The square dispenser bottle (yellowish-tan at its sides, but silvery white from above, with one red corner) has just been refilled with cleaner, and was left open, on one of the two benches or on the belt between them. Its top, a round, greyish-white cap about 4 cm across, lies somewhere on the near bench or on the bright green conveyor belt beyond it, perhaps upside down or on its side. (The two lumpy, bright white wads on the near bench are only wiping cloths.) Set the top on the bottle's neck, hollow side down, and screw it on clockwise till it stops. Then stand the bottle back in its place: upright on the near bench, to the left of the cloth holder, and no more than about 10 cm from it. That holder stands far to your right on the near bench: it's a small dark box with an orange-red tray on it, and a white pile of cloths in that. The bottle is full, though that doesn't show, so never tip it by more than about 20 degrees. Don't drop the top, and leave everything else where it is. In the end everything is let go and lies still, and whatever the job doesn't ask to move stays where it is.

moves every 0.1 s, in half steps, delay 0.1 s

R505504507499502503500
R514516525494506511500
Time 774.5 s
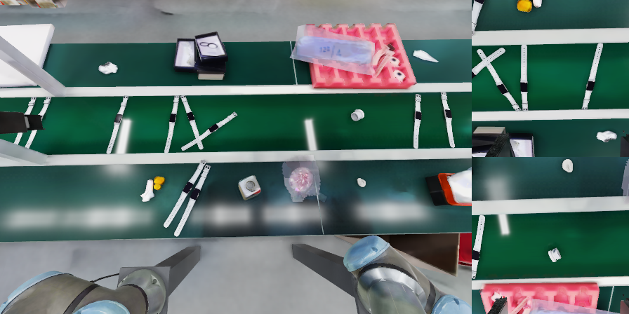C572 R625569288500588547400500500088 L406567284499587549400499498088

R528532551487514522500
R537554576481520533500
R545576594475526540500
R547600606468530544500
R543618612463532544500
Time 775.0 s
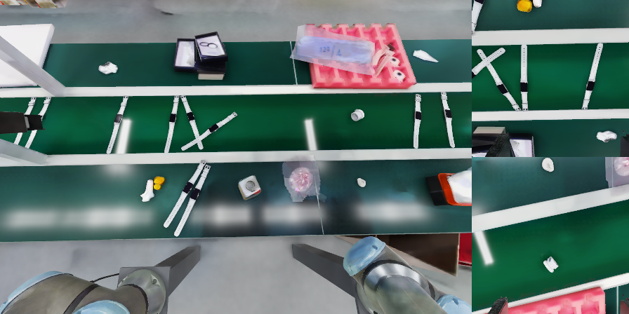C572 R632581302486592535403479516088 L406567284499587549400499498088

R534632607462532540500
R524634596462528536500
R515628580466526528500
R508606561472520521500
R504570537482514513500
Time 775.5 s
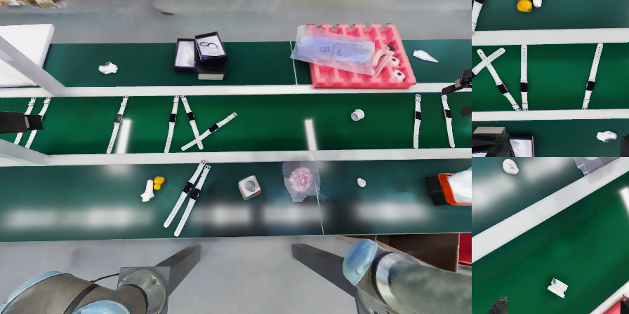C572 R639609324465593514419463545088 L406567284499587549400499498088

R502530516492506507500
R500508504
hold
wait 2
R500504506496502501500
R502518521490506506500
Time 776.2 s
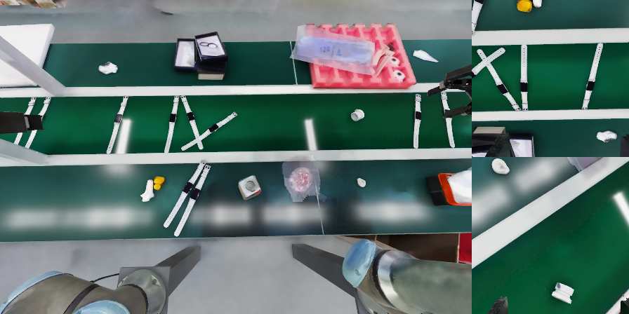C572 R640616327461592511423462551088 L406567284499587549400499498088

R501538542477514513500
R502562561467520519500
R499582575457526521500
R494604579448528522500
R485618579444530521500
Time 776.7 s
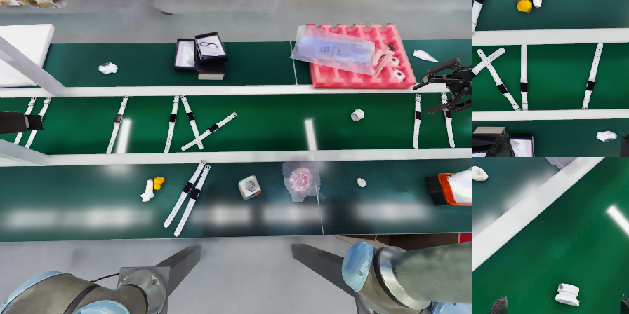C572 R640628339451587496436467569088 L406567284499587549400499498088

R480628570443528520500
R473626559446526514500
R473618547452520510500
R474594532462516506500
R481562518476510505500
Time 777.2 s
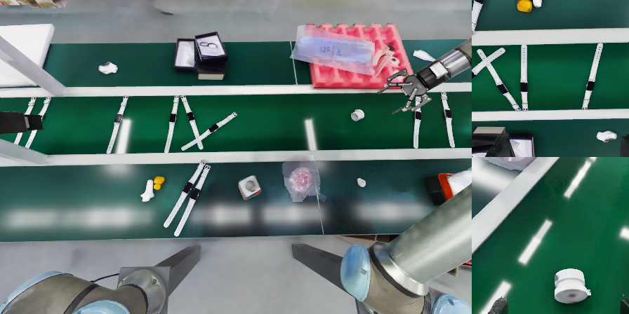C572 R636655353438574473454494589088 L406567284499587549400499498088

R490528508488504502500
R496508501
hold
hold
hold
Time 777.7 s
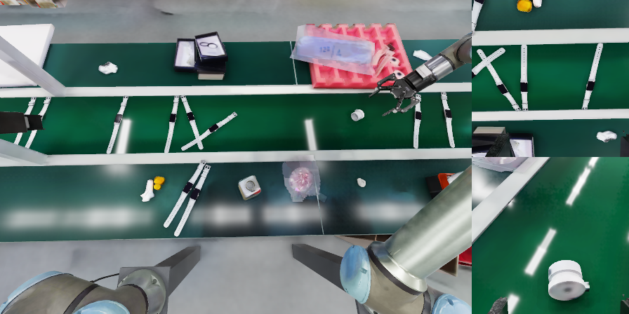C572 R634661354436571470457500590088 L406567284499587549400499498088

hold
R489508500500498500478
R480514499500496500478
R474520499500494500479
R480518497500496500495
R480520497
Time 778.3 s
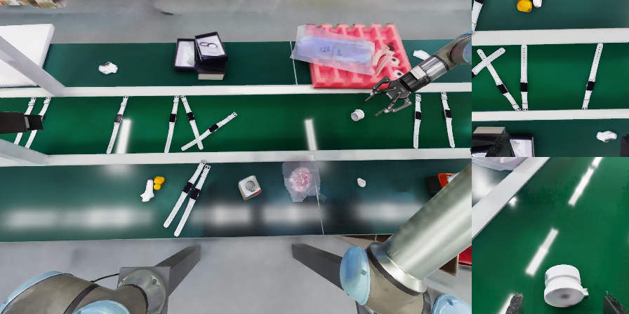C572 R631663354437571468455500589066 L406567284499587549400499498088

R479522495500498500500
R477522496
R481518496500496500500
R485518493
R487516494
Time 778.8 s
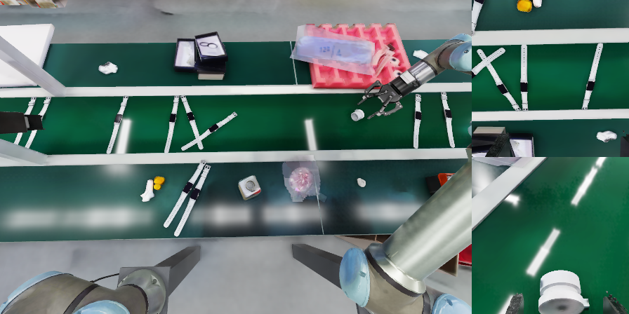C572 R626667353438571467453500588066 L406567284499587549400499498088

R486518492
R488514496
R488514496
R490508497
R495504498500500500460
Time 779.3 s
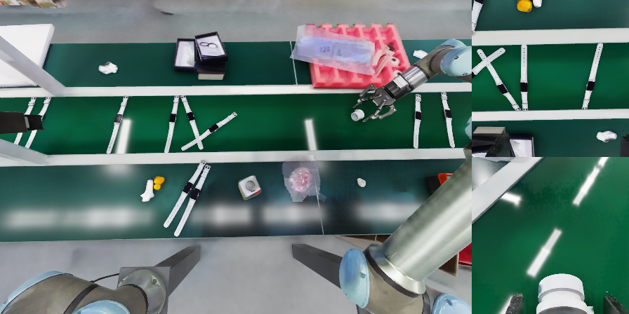C572 R624671352438571466453500588066 L406567284499587549400499498088

R497500499500500500460
R501498502500500500460
R501498502500500500460
R501498502500500500460
R500500500500500500460
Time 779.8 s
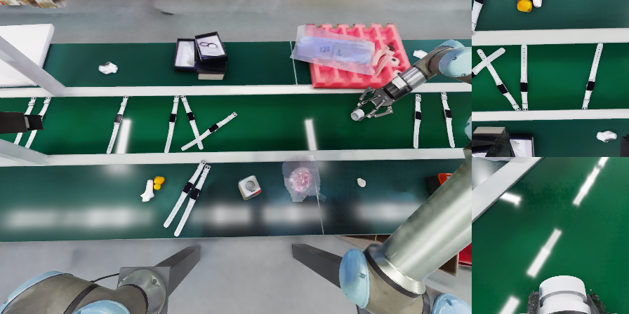C572 R623671352438571466453500588040 L406567284499587549400499498088

R500500500500500500460
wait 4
R500474500
R500450500
R501454502
R501478502
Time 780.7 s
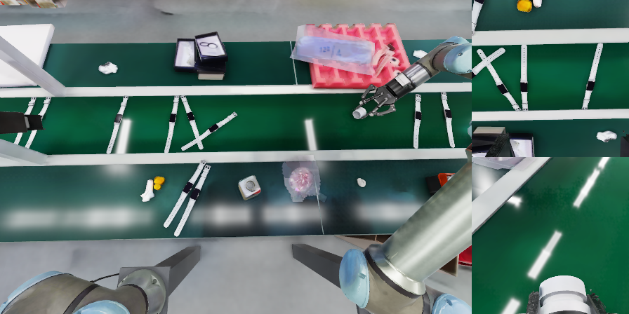C572 R623667352438570466453501588040 L406567284499587549400499498088

hold
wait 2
R500498500508500486490
R500500500515500473490
R500500500522500462490
R500500500520500462490
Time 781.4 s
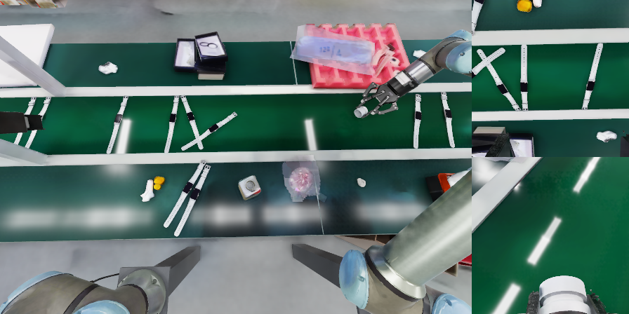C572 R623666352445578471453500588040 L406567284499587549400499498088

R500500500520500462490
R500500500520500462490
R500500500520500462490
R500500500520500462490
R500500500520500462490
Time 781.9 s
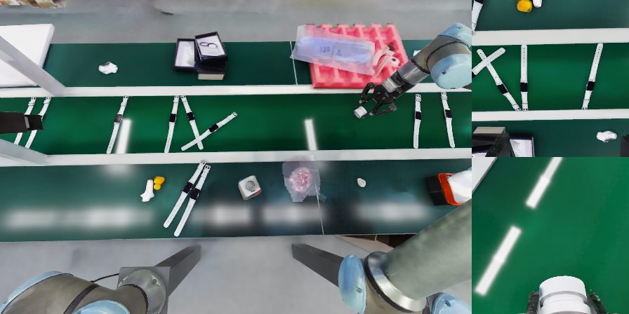C572 R623666352472595484453500588040 L406567284499587549400499498088

R502500499520500462490
R502500499520500462490
R502500499521500464490
R500500500521500464490
R500498500520500462490
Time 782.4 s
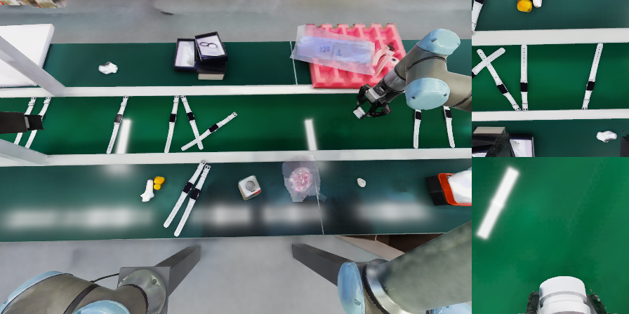C572 R624666352501600500452500588040 L406567284499587549400499498088

R500498500520502462490
R500498500520500462490
R502502499520500462490
R500504500520500462490
R502510499516500470490
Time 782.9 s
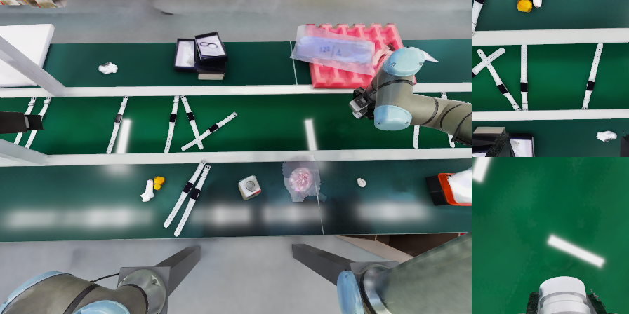C572 R624666352530594516453500588040 L406567284499587549400499498088

R500510500511500479490
R502510499507500485490
R500510500506500487490
R502510499506500489490
R499508498505500492490
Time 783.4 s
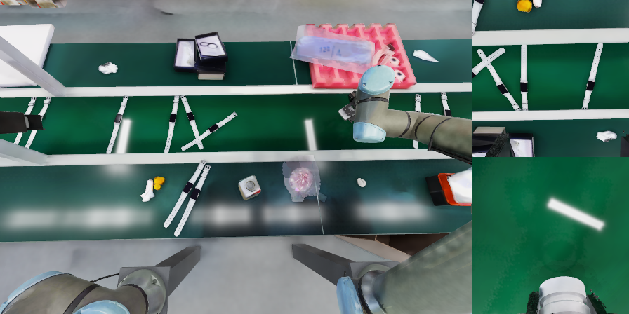C572 R624667352545586524453500588040 L406567284499587549400499498088

R501506497505500492490
R501508497505500490490
R502508499505500490490
R500508500505500490490
R500508500505500492490
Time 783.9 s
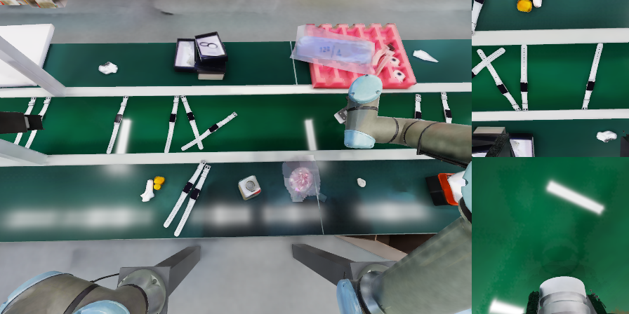C572 R624668352551581528453500588040 L406567284499587549400499498088

R499510498505500490490
R501508497505500490490
R501508497503500490490
R502506499
R500504500
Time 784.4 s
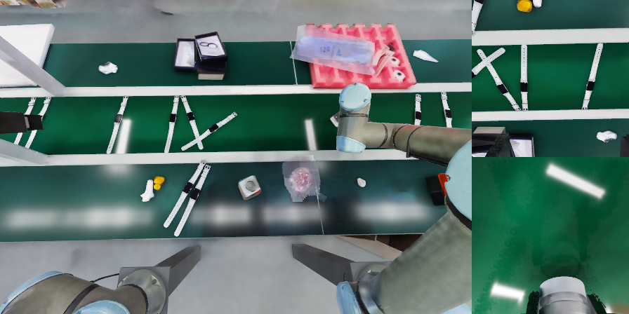C572 R624669352557576531453500588040 L406567284499587549400499498088

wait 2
R500504500
R500506500
R500508500
R500506500
R500506500
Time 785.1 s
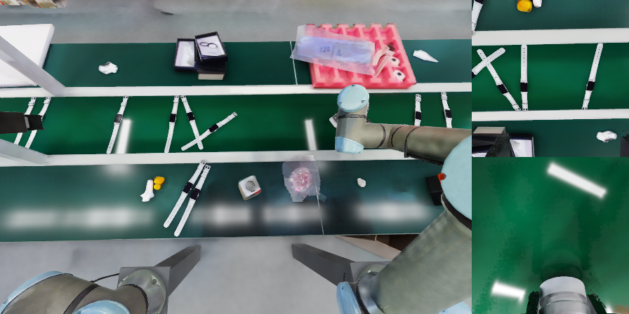C572 R624671352557576530453500588040 L406567284499587549400499498088

R500506500
hold
hold
R500504500
R500506500
R500506500
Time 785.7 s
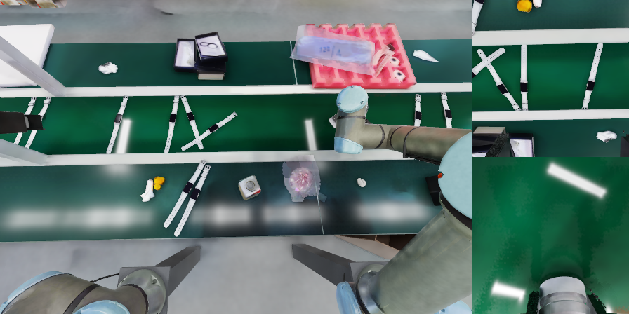C572 R624672352557576531453500588040 L406567284499587549400499498088

R500500500
hold
R499498498
R499496498
hold
R500498500500500500530
R500498500500500500530
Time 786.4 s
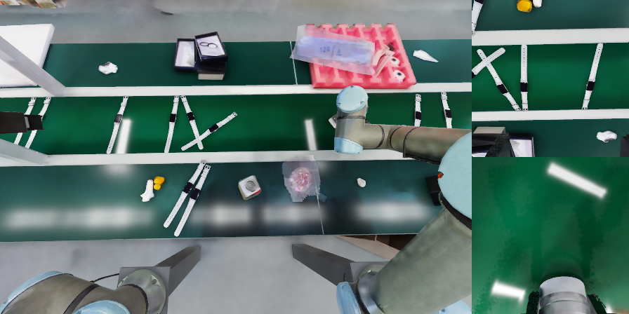C572 R624671352557576530452500588040 L406567284499587549400499498088

R499498498500500500530
R497498499500500500523
R495484498494486502511
R493472498486472503500
R495466498482462505500
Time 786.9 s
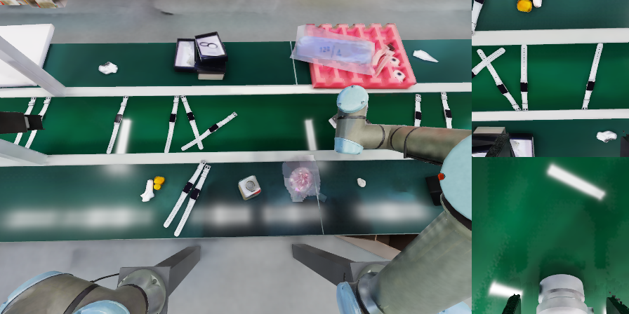C572 R623670352555577532448502586070 L406567284499587549400499498088

R497470499482464505500
R499478498482464505500
R500482500481462505500
R503490501481462505500
R503494501482462505500
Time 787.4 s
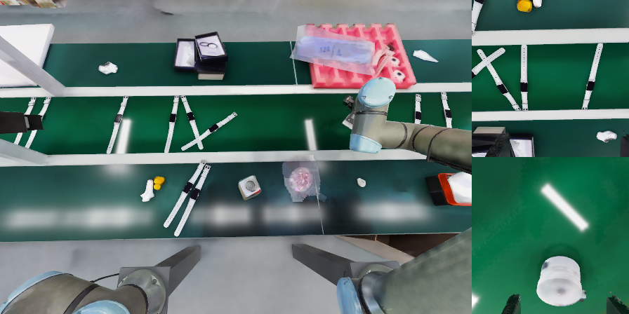C572 R622664352542584535425511565070 L406567284499587549400499498088

R503496501482464505500
R503496501482462505500
R503496503481464505500
R504496505482462505500
R504494505482464505500
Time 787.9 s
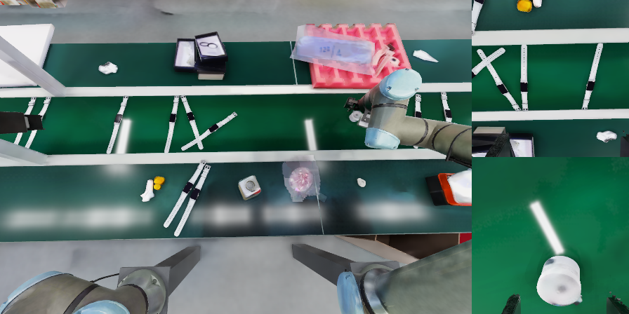C572 R621664352528590532409515538070 L406567284499587549400499498088

R503494503482462505500
R503494503482462505500
R503494503482462505500
R503494503482462505500
R503494503482464505500
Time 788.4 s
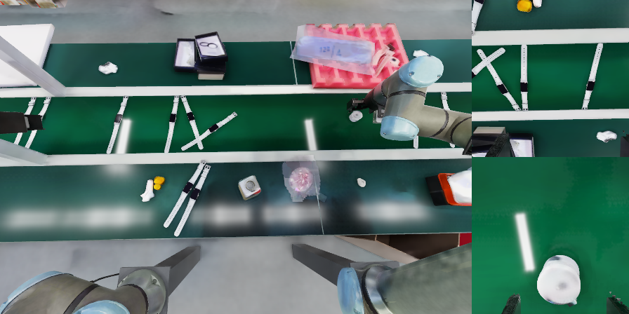C572 R621663353516595526401515506070 L406567284499587549400499498088

R503494503482464505500
R504494505482464505500
R505496502480462503500
R505498502480462503500
R504498500481462505500
